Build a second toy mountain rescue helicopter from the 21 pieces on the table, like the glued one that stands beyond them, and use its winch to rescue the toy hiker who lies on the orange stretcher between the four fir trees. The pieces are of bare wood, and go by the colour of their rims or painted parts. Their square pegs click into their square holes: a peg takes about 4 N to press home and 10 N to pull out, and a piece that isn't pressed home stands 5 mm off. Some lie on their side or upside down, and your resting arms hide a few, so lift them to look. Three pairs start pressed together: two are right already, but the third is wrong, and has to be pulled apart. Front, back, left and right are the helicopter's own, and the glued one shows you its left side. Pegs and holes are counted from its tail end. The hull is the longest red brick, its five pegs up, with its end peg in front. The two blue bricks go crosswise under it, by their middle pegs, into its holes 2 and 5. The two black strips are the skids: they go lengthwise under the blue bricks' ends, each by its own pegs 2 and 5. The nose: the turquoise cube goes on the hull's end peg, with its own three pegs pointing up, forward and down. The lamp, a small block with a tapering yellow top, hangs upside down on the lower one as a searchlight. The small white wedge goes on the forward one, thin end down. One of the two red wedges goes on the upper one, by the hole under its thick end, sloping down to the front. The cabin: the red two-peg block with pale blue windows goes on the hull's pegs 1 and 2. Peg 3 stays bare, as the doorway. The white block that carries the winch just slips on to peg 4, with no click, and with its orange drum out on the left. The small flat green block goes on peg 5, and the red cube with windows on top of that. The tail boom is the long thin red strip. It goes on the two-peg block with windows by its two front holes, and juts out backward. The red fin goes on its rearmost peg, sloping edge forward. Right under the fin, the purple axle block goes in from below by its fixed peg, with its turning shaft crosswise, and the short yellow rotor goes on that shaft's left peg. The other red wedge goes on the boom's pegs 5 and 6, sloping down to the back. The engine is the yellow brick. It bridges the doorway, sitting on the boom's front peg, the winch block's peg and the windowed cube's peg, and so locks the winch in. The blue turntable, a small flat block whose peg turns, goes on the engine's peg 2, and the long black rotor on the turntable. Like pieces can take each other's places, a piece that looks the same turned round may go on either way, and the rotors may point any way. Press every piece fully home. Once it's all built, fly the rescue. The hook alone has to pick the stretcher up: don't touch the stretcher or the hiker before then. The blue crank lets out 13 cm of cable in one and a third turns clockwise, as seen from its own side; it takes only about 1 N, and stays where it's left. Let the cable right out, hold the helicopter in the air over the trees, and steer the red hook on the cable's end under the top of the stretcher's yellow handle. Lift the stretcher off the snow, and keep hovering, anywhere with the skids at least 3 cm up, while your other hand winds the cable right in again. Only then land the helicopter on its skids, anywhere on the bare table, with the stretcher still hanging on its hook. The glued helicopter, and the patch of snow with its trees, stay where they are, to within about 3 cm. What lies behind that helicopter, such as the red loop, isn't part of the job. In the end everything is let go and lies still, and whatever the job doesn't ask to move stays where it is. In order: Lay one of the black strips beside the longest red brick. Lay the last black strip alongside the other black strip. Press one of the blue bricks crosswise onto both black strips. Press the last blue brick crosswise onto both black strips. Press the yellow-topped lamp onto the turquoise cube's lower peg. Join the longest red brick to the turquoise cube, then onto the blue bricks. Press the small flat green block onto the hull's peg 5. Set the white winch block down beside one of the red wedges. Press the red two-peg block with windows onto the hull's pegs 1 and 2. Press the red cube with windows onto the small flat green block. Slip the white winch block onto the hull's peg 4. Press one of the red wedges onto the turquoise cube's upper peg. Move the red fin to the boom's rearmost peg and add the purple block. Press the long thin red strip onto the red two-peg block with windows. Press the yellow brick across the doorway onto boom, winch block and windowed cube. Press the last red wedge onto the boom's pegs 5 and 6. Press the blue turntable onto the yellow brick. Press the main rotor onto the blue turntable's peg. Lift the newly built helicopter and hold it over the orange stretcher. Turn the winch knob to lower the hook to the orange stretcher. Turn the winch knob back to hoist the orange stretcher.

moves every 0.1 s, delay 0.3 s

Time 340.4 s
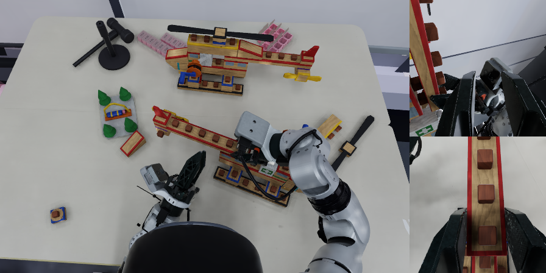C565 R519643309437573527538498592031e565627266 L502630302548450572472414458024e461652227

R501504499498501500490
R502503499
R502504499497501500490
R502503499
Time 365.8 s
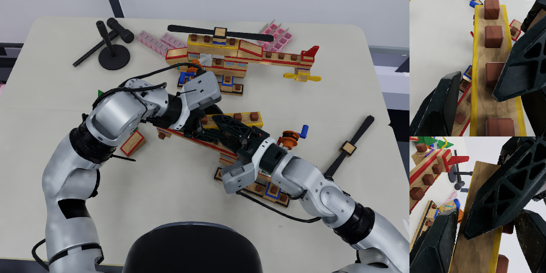C565 R507619311423518561487402512049e576622253 L514622312580559503514486402051e450607282

L500502500500500500469
L500502500500500500469
L500501500500499500469
hold
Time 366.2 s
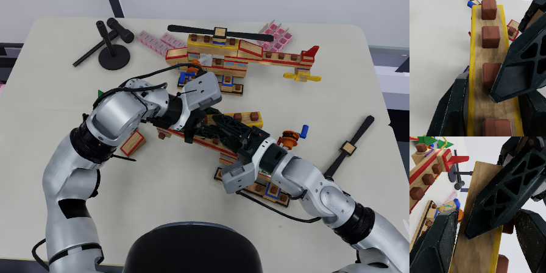C565 R507619311423518561487402512049e576622253 L514622311581559501513485402032e450607282

hold
hold
hold
hold
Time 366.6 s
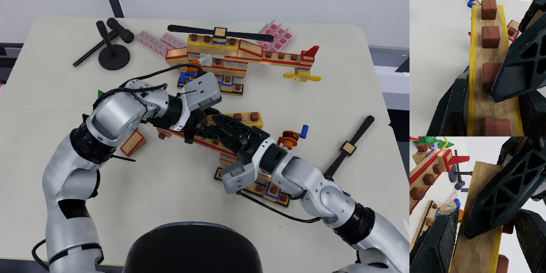C565 R507619311423518561486402512049e576622253 L514622311581559502513485402032e450607282

R500501499
R500501499500501500518
R500501499500501500518
R499500499500500500516
L501498498
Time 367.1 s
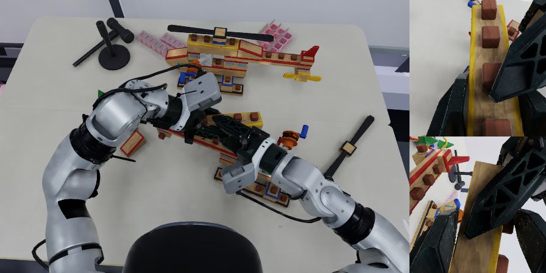C565 R507619311423518561487402512049e576622253 L514622311581559502514485402032e450607282

L501498499
L500498499
hold
R503501494
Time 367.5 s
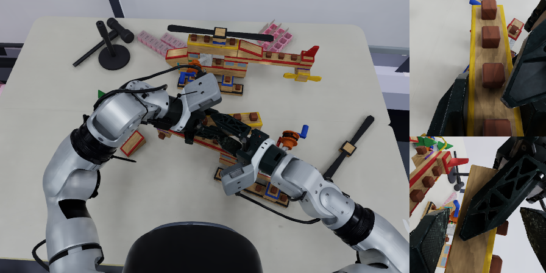C565 R507619310423518561487402512065e576622253 L514623311580560503515485402032e450607282

R506500488
R512496482
R514492479501500500500
R524494486503501498489
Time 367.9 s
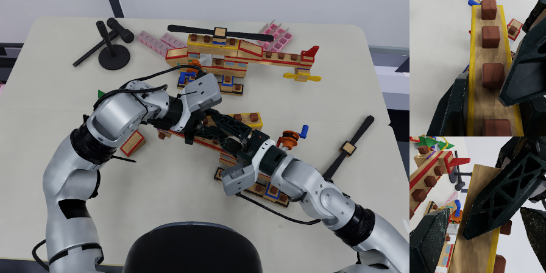C565 R507619309423519561486402513065e577621252 L514622311580559502514485402032e450607282

R531494494505502497489
R535495501506502496494
R537494506506503496500
R538495507505502496500
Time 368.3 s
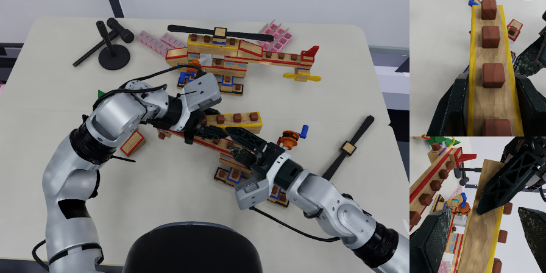C565 R515620304426521564484402513059e581616243 L514622311581559502514485402032e450607282

R541497508504503495500
R528496506504502496500
R528498503503501495500 L505496497501503499490
R533500501501501494500 L510492494502506499490
